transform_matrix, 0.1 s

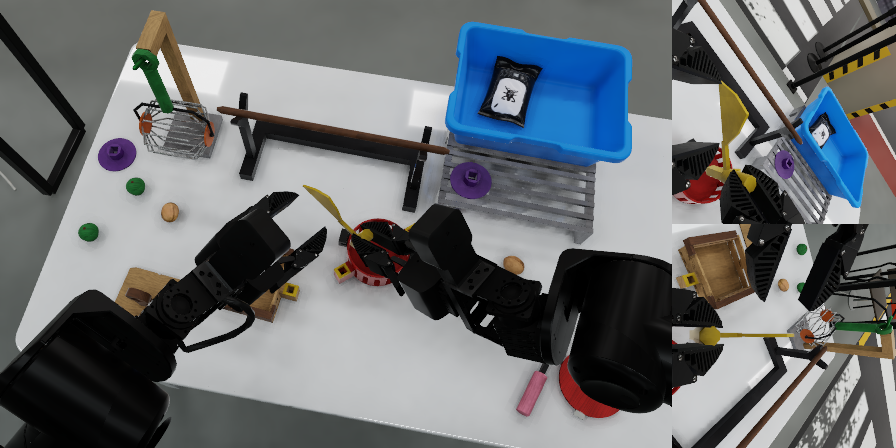R 407 33 234, 46 70 -55, 85 -52 4, 16. L 408 112 265, 77 -37 -52, -57 -76 -30, 50. Camera 142 22 896, 39 7 -92, 18 -98 0
right matrix: 0.261 0.850 0.457 0.407 0.489 -0.525 0.697 0.033 0.832 0.042 -0.553 0.234; gripper: 0.016
left matrix: 0.285 -0.574 0.767 0.408 -0.534 -0.760 -0.371 0.112 0.796 -0.304 -0.523 0.265; gripper: 0.050

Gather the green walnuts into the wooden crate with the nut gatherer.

right matrix: 0.241 0.889 0.389 0.401 0.548 -0.455 0.702 0.052 0.801 0.044 -0.597 0.215; gripper: 0.000
left matrix: 0.338 -0.553 0.762 0.427 -0.528 -0.781 -0.333 0.143 0.780 -0.289 -0.556 0.279
